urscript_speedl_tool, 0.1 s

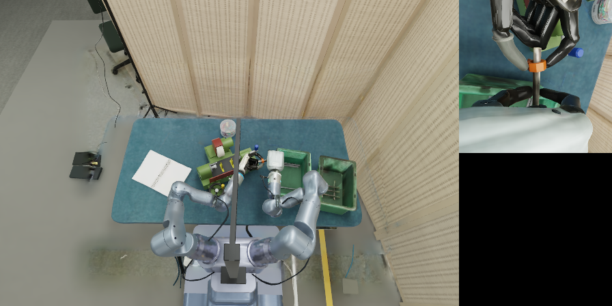R 189 1175 598, -4 94 34, -12 -34 93, 9, tips 1 107 99, -20 120 130, -26 79 87, -42 75 79, -59 69 78. L 147 1172 593, 99 0 12, -12 0 99, 23, tips 2 93 116, 21 117 144, 30 69 105, 44 68 91, 58 62 77. Camera 1407, -2 88 48, 100 2 0

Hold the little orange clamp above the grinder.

speedl(in_tool([-0.060, 0.002, -0.002, 0.00, 0.00, 0.00]), a=5) # right
rq_move(255) # right
set_thumb([0.000, 0.000, 0.000]) # right
set_index([0.000, 0.000, 0.000]) # right
set_middle([0.000, 0.000, 0.000]) # right
set_ring([0.000, 0.000, 0.000]) # right
set_little([0.000, 0.000, 0.000]) # right
speedl(in_tool([0.001, 0.008, -0.007, 0.00, 0.00, 0.00]), a=5) # left
rq_move(255) # left
set_thumb([0.000, 0.000, 0.000]) # left
set_index([0.000, 0.000, 0.000]) # left
set_middle([0.000, 0.000, 0.000]) # left
set_ring([0.000, 0.000, 0.000]) # left
set_little([0.000, 0.000, 0.000]) # left
